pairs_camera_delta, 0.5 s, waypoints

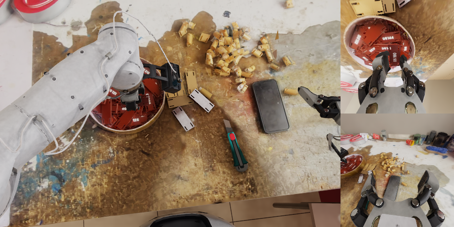R 339 -81 646, -38 -79 49, 92 -36 14, 120. L -96 -35 769, 1 29 96, 10 95 -29, 26. Camera 820, 0 -29 -96

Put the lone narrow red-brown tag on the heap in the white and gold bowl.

L: position x=-33 y=-21 z=+43 rotation rx=+0.1 ry=-0.2 rz=-0.6 grip=-10
